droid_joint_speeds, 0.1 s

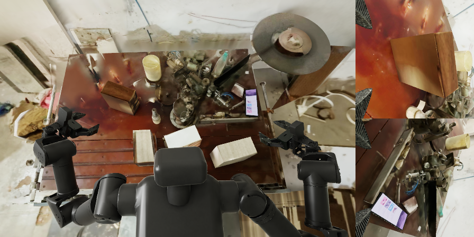R joints 56 -41 -65 -131 -44 37 49, 326 -440 185, 69 42 -59, 53 -85 2, 95. L joints 11 40 39 -125 -2 59 -80, 407 429 167, 60 -43 -68, -59 -80 -1, 95. Camera -10 -4 1156, 38 0 -93, -4 -100 -1

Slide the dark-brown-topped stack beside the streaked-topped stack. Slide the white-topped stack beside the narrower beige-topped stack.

[0.11, 0.00, -0.20, -0.05, 0.01, -0.03, 0.24, 0.00, -0.11, 0.23, -0.14, 0.10, 0.03, 0.01, -0.07, 0.00]
